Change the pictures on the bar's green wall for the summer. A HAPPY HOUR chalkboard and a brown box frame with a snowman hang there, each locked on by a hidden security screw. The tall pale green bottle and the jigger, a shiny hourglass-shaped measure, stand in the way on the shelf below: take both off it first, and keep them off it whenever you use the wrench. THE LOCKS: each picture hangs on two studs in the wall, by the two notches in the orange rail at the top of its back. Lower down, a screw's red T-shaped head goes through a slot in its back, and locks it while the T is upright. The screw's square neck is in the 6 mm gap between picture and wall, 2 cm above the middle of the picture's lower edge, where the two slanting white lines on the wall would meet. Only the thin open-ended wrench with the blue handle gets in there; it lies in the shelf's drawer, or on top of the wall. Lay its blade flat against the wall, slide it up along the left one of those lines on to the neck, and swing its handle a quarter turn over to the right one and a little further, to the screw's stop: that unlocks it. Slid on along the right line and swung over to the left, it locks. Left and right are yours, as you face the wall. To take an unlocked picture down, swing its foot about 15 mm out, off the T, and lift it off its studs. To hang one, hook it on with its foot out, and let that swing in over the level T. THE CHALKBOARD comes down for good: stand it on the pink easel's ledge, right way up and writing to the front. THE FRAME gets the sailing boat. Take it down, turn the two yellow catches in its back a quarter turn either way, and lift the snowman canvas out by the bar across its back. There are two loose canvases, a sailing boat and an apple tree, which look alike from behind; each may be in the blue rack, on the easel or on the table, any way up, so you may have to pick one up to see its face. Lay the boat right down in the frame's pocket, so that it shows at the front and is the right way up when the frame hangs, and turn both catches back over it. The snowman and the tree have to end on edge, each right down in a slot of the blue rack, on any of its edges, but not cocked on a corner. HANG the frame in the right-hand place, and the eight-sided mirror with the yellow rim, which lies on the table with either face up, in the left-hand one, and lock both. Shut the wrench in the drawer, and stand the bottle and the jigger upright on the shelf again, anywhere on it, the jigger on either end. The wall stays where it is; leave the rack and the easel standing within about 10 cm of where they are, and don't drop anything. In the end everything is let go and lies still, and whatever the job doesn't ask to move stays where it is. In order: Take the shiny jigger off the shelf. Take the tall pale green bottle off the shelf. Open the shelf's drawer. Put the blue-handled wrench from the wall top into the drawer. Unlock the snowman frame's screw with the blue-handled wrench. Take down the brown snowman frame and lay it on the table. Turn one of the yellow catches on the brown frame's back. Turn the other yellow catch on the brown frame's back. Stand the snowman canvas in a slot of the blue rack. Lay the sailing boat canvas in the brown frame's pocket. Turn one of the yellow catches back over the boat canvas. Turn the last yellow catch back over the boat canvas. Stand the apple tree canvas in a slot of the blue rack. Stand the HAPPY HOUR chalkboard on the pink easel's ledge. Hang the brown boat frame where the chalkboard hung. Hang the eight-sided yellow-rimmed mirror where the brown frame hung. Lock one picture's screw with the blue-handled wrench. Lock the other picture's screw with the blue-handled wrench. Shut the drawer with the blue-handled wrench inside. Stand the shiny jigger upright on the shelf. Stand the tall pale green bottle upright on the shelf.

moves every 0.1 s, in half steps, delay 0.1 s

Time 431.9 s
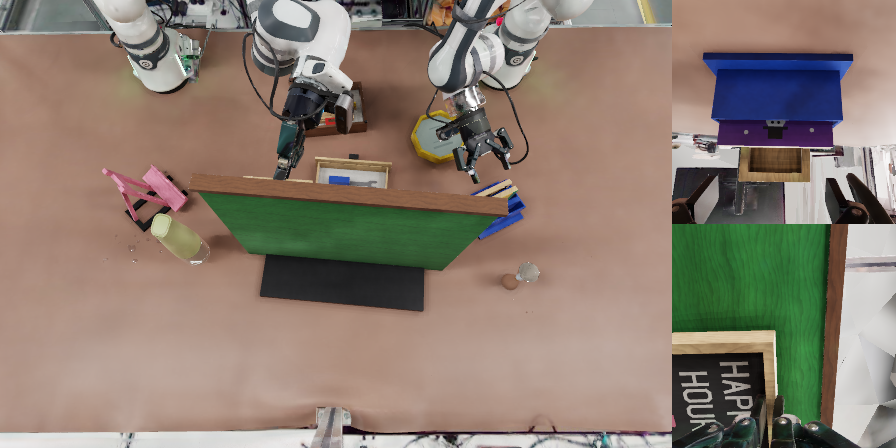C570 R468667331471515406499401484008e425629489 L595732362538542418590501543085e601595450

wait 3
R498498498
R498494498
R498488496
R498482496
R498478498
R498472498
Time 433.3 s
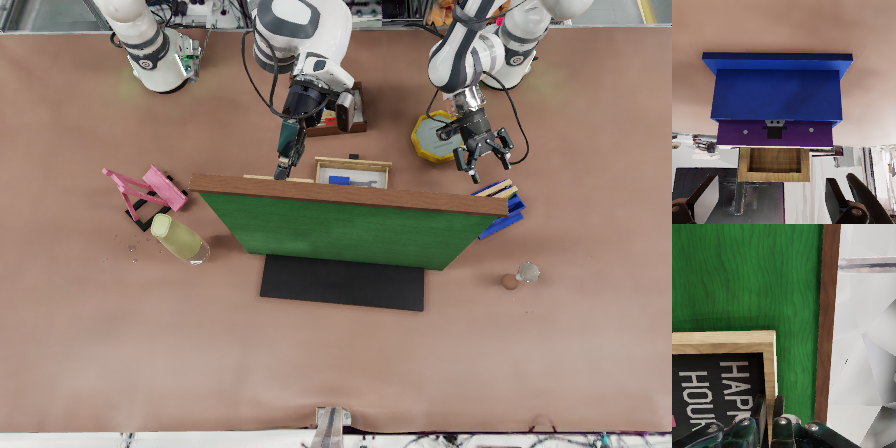C570 R468665330470517406500402482008e423627488 L595732362538542418590501543085e601595450

R498478500
R500480500
R500480500
R500480500
R500486502
R500492504
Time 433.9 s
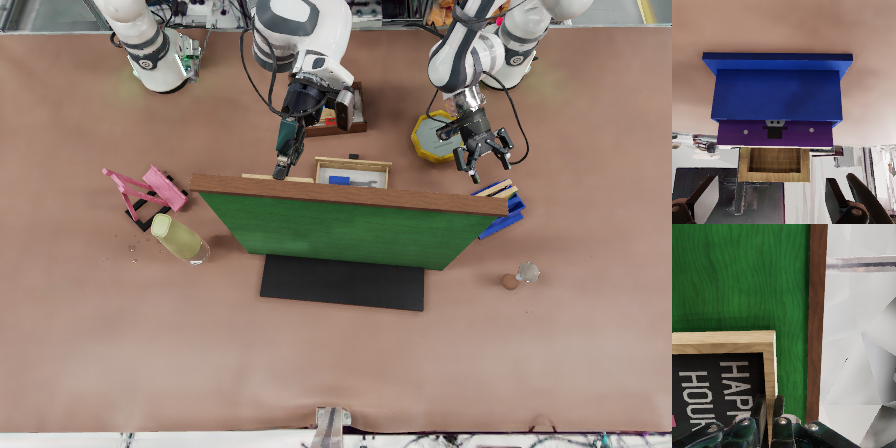C570 R468663330470517406499402483008e423627488 L595732362538542418590501543085e601595450

R502498504
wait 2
R496502500
R496502498
R496502498
R496502498
R496502498
hold
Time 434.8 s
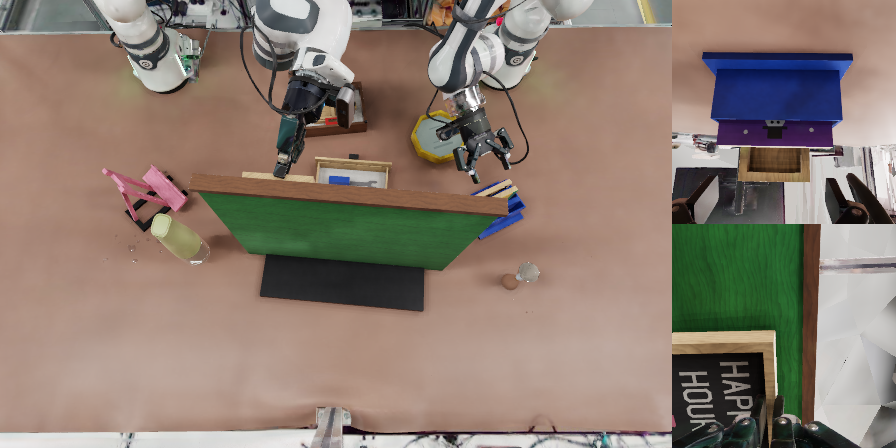C570 R468662331470517406499401483008e423626488 L595732362538542418590501543085e601595450

hold
hold
hold
hold
R502498512
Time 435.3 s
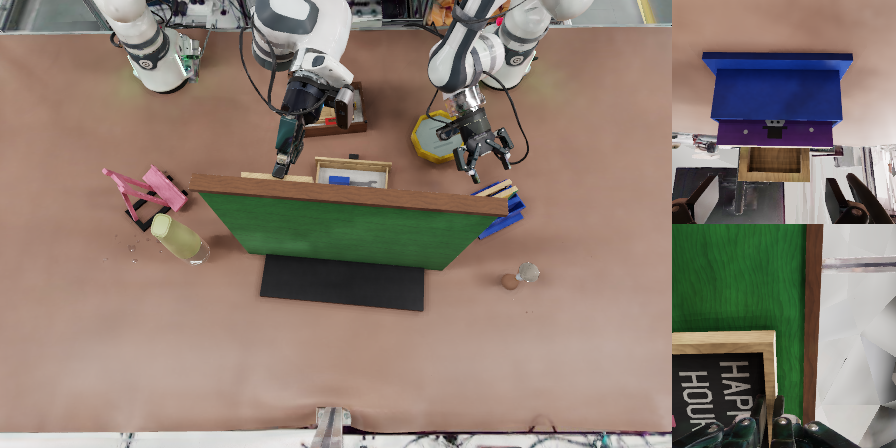C570 R468662330470516406500401483008e423626489 L595732362538542418590501543085e601595450

R504498526
R504498538
R502498548
R500498562
R500500574
R489504586
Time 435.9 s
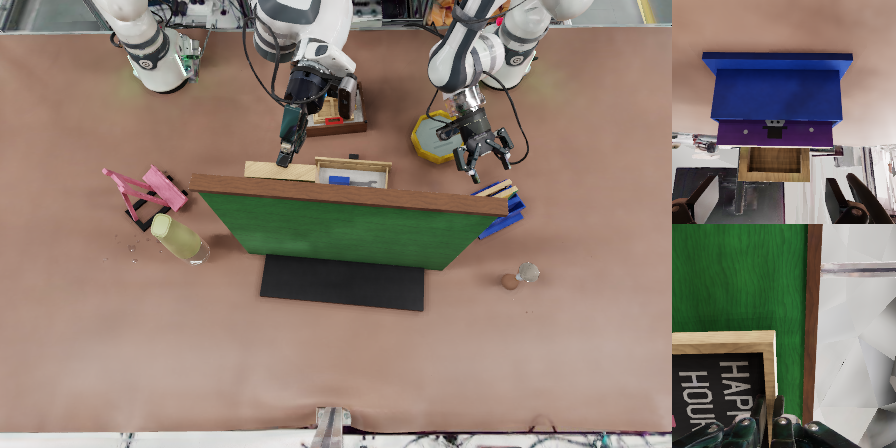C570 R470662337471516405501401483008e421626494 L595732362538542418590501543085e601595450

R477510594502506496492
R448522580502512494492
R424532564504516494492
R408544549506520492492
R426538528506516492492
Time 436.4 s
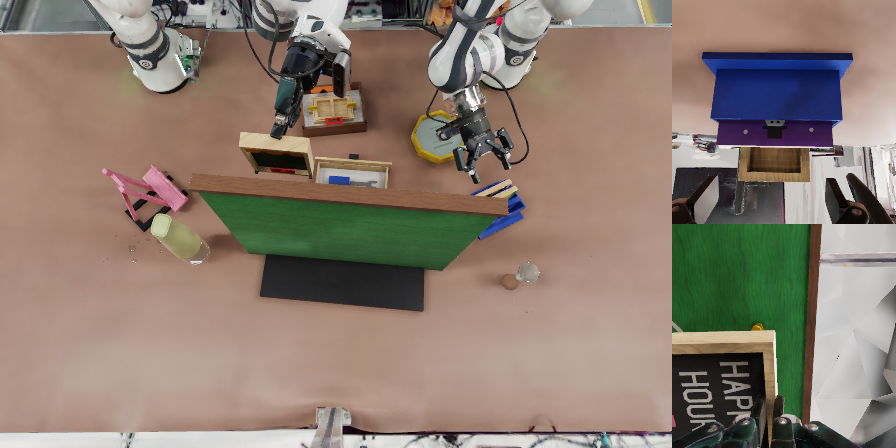C570 R463663352467514407501401485008e414625505 L595732362538542418590501543085e601595450

R426540528506516492492
R424540530506518492492
R414544539506520492492
R434538534506516492492
R432540536506516494492
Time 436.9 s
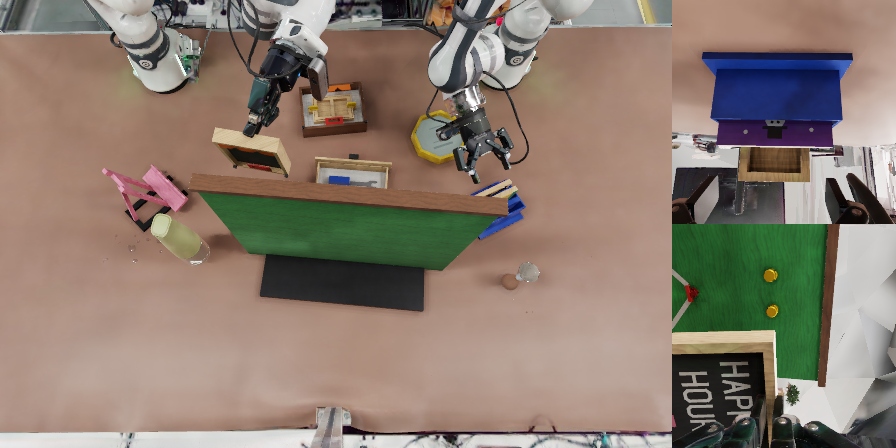C570 R451667355459515410499401484008e411624509 L595732362538542418590501543085e601595450

R426542538506516494492
R414548541506520494492
R432542534506516494492
R430542536506516494492
R426542538506516492492
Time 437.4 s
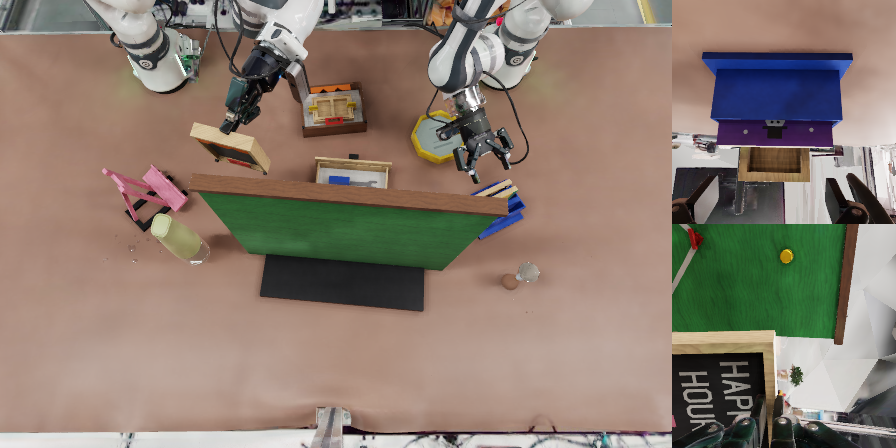C570 R437672361451516414497401484008e407623513 L595732362538542418590501543085e601595450

R416546543506520492492
R434540536506516494492
R432544536506516494492
R428546538506516494492
R416550543508518494492
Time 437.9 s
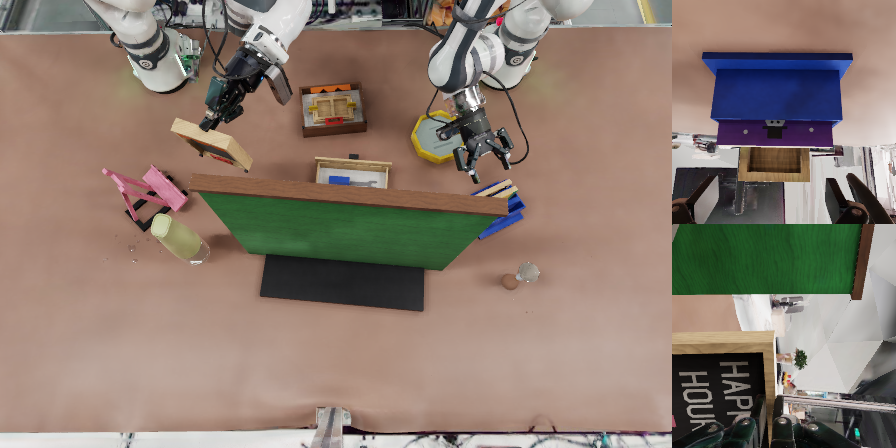C570 R424676365444517419493402483008e404623516 L595732362538542418590501543085e601595450

R434542536508516496492
R432544538508516496492
R428546540506518494492
R416552545506520494492
R434546538506514494492
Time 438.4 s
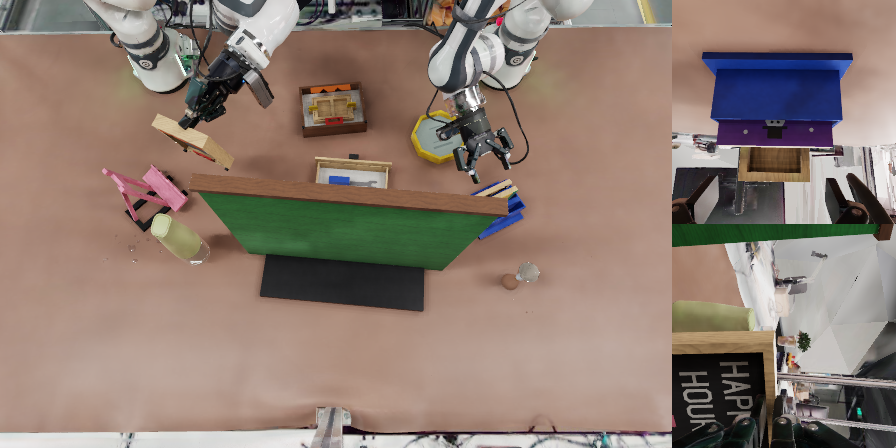C570 R412680369437518424491402483008e401623518 L595732362538542418590501543085e601595450

R432546540508514496492
R428546542508516494492
R418550546508520494492
R436546540508516496492
R434548540508516496492
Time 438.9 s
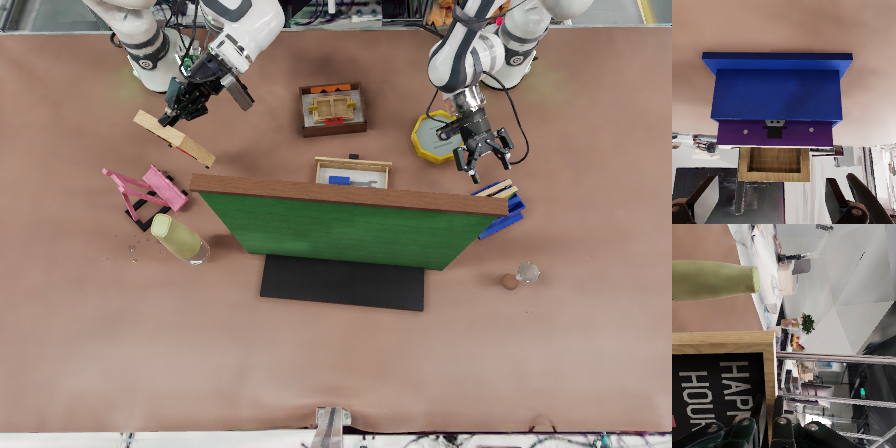C570 R397685375430520431489402483008e397622520 L595732362538542418590501543085e601595450

R430550542508518496492
R418554548508520494492
R436548540508516494492
R434550542508516494492
R430552544508516496492
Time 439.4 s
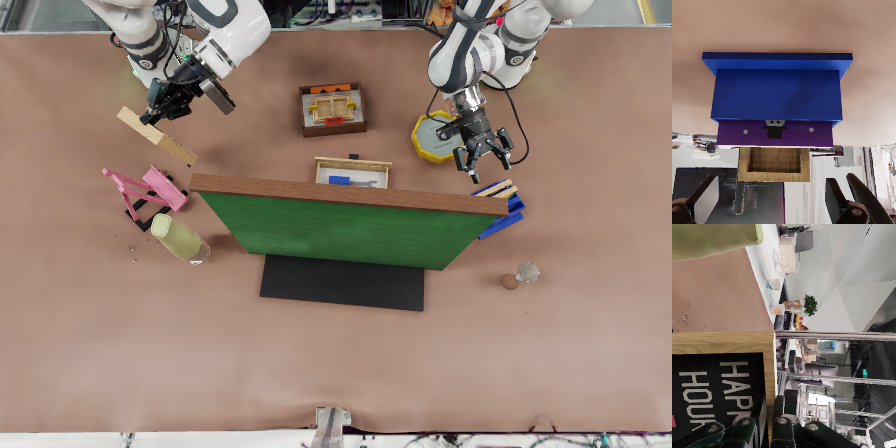C570 R386689379425520437487402484008e396622521 L595732362538542418590501543085e601595450

R422556546508518496492
R438550542508516496492
R446554526508514496492
R458554514508510494492e510468462
R464558506508510494492e518468454
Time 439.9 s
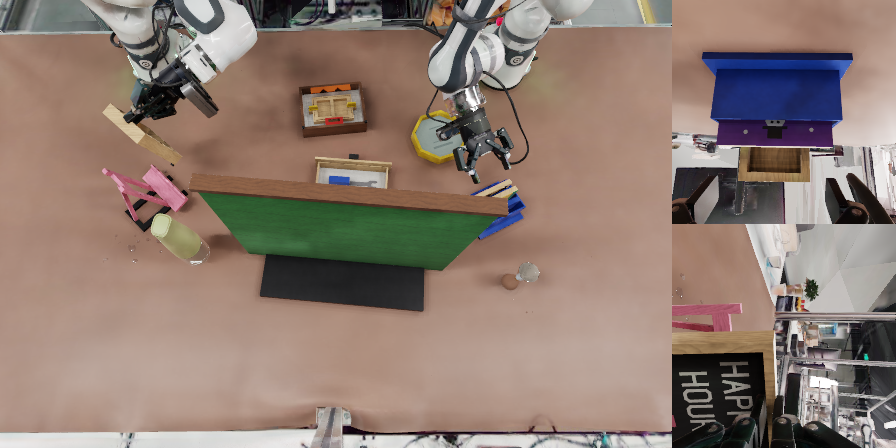C570 R374693383421521443485402485008e395621521 L595732362538542418590501543085e601595450

R472556500510508496492
R480552492508504498492
R488548490508502498492
R494544490506500498492
R496542490
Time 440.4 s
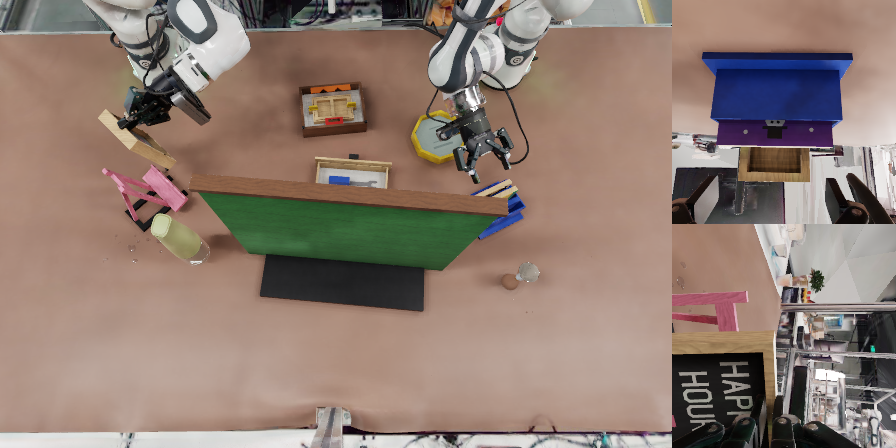C570 R369698381419523446483403484008e398620517 L595732362538542418590501543085e601595450

R498540492
R498540492e522478454
R498538492e520476454
R500536496506500500492
R504534500508500500492
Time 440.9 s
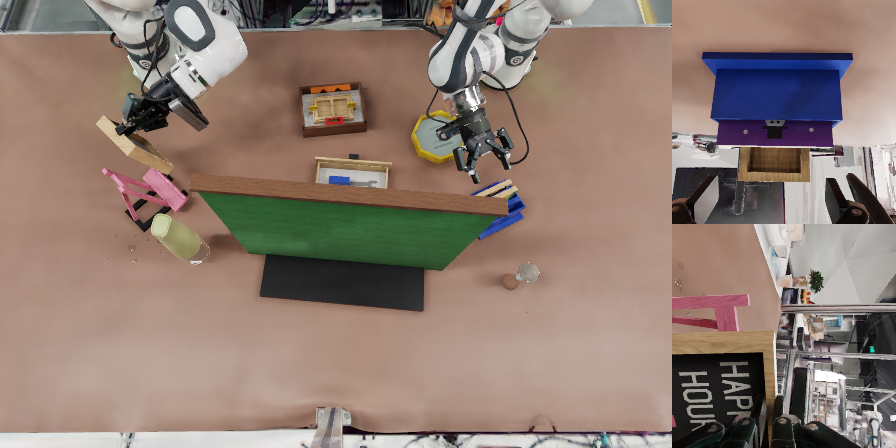C570 R367700379419523446483403485008e401620514 L595732362538542418590501543085e601595450

R508530502506500500492
R512528504
R512526502
R512526502
R510522502
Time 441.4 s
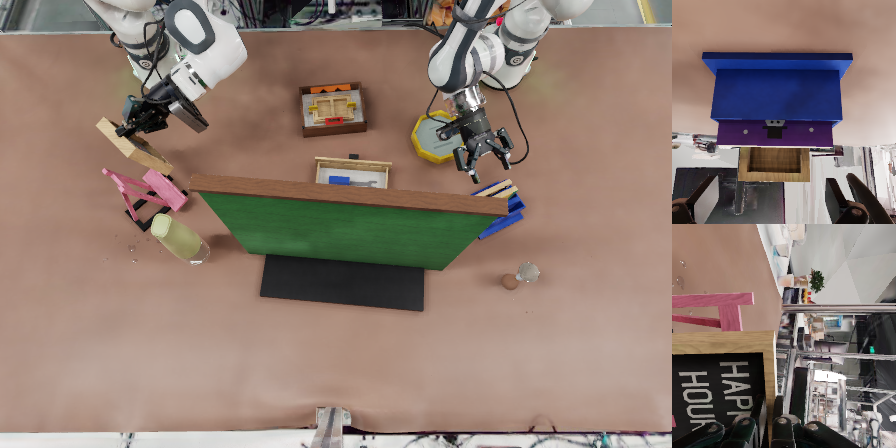C570 R367702379419523446484403484008e402619512 L595732362538542418590501543085e601595450

R508516500
R504508500
hold
hold
R498494504
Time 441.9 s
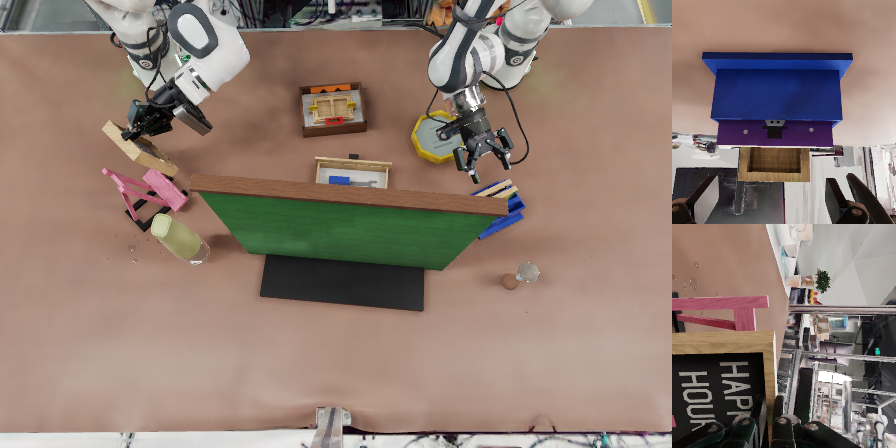C570 R368705379419525446482403481008e403617509 L595732362538542418590501543085e601595450

R498492502
R498494502
R500494502
R500496502
R500496502
